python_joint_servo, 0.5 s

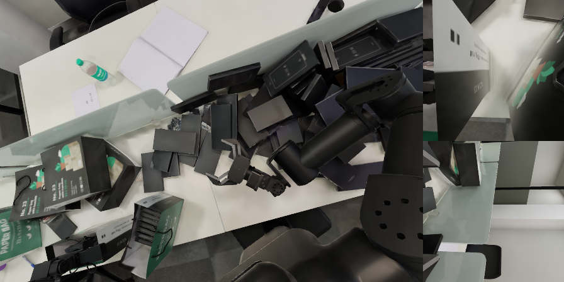R joints -44 -56 108 -133 -26 -18 -66, 309 -41 280, 89 45 0, 45 -89 0, 106. L joints 60 89 38 -88 -11 -20 -63, 323 538 154, -2 1 -100, -94 35 2, 28. Camera 230 -123 877, 18 9 -98, -61 -77 -18
right.servo_j([-0.772, -0.981, 1.882, -2.317, -0.451, -0.321, -1.150])
right.gripper.move(0.106)
left.servo_j([1.046, 1.554, 0.666, -1.545, -0.187, -0.354, -1.102])
left.gripper.move(0.028)

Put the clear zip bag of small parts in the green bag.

left.servo_j([0.894, 1.407, 0.920, -1.649, -0.125, -0.411, -1.520])
left.gripper.move(0.080)
